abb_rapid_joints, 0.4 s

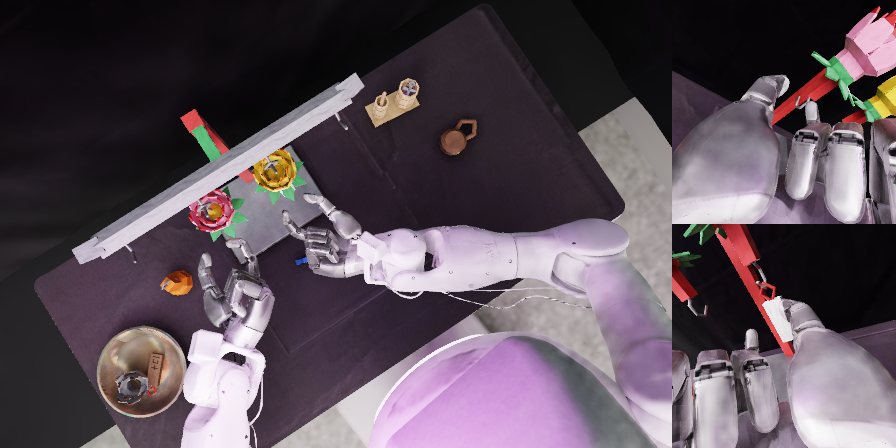R joints 39 -29 25 96 76 -1 12, 498 21 180, 91 13 39, 0 -95 32, 40, tips -54 -69 197, -50 -118 197, -27 -77 97, -7 -80 91, 11 -88 81. L joints 39 -62 35 106 115 -10 -16, 506 172 242, 97 -10 21, -10 -99 0, 33, tips -50 74 194, -48 115 194, -27 77 97, -6 80 92, 12 87 83. Camera 379 24 1045, 6 -5 -100, -58 -81 0
T_ROB_R: MoveAbsJ [39.4,-29.4,25.2,95.9,75.6,-1.1,12.1], vmax, fine, tool0;
T_ROB_R: g_MoveTo 39.7;
T_ROB_R: Set_thumb [-54.4,-68.8,197.4];
T_ROB_R: Set_index [-50.0,-118.0,197.5];
T_ROB_R: Set_middle [-27.1,-77.3,96.6];
T_ROB_R: Set_ring [-6.6,-79.8,90.8];
T_ROB_R: Set_little [11.1,-87.8,80.9];
T_ROB_L: MoveAbsJ [39.1,-62.4,34.9,106.4,115.2,-9.8,-15.8], vmax, fine, tool0;
T_ROB_L: g_MoveTo 33.3;
T_ROB_L: Set_thumb [-49.9,73.8,194.1];
T_ROB_L: Set_index [-48.5,115.2,194.2];
T_ROB_L: Set_middle [-27.2,77.1,97.1];
T_ROB_L: Set_ring [-6.4,80.3,92.3];
T_ROB_L: Set_little [12.0,87.4,83.2];

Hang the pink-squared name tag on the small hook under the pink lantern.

T_ROB_R: MoveAbsJ [42.5,-32.5,20.4,91.1,63.1,2.6,3.7], vmax, fine, tool0;
T_ROB_R: g_MoveTo 41.8;
T_ROB_R: Set_index [-49.6,-117.1,197.3];
T_ROB_R: Set_middle [-27.1,-77.3,96.5];
T_ROB_L: g_MoveTo 36.1;
T_ROB_L: Set_thumb [-49.8,73.9,194.1];
T_ROB_L: Set_index [-48.3,114.8,194.1];
T_ROB_L: Set_ring [-6.5,80.3,92.2];
